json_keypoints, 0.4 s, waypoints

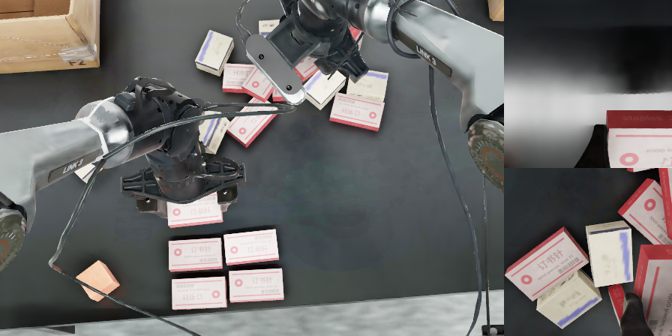R 389 -65 109, 17 0 -99, 78 61 13, 37. L 211 98 53, -15 -3 -99, 6 -100 2, 68. Camera -3 -1 853, 31 3 -95, -3 -100 -4
{"right": {"points": [369.3, -64.8, 227.2, 367.0, -82.1, 105.1, 411.7, -47.1, 112.7]}, "left": {"points": [228.9, 101.3, 171.4, 213.6, 54.0, 53.6, 208.1, 141.6, 51.9]}}

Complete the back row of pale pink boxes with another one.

{"right": {"points": [368.8, -65.1, 225.2, 369.2, -79.8, 103.5, 408.9, -49.3, 110.4]}, "left": {"points": [226.6, 102.3, 166.3, 209.3, 61.3, 47.9, 205.6, 141.6, 47.9]}}
